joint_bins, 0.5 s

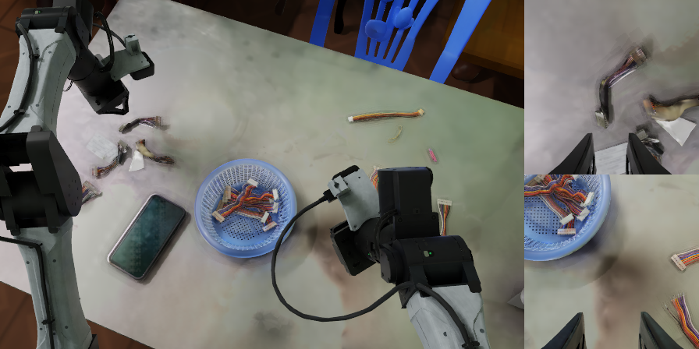R joints 7 59 48 -52 -13 -22, 238 -161 163, 42 28 -86, 55 -84 -1, 36. L joints 6 140 133 -77 11 58, 495 253 88, 10 -18 -98, -79 -62 3, 22. Camera 0 -42 872, 42 2 -91, 4 -100 0

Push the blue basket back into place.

221 150 125 132 189 254 93 129 128 129 122 128 130 59
